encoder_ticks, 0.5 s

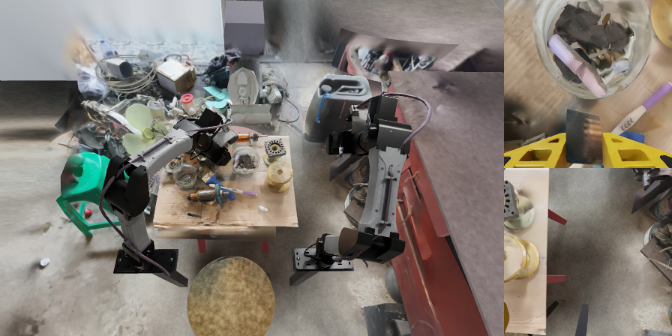R joints -13 76 99 -84 -6 -11, 273 -350 322, 48 1 -88, 1 -100 -1, 94. L joints -32 107 88 -50 16 10, 344 42 138, 15 -41 -90, -72 -67 18, 17. Camera -184 -35 988, 50 -3 -87, -1 -100 2
1905,2917,3169,1091,1975,1922,94,1685,3269,3051,1478,2228,2164,17

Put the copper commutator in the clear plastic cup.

1905,2917,3169,1091,1975,1922,94,1769,3181,3006,1368,2159,2289,0
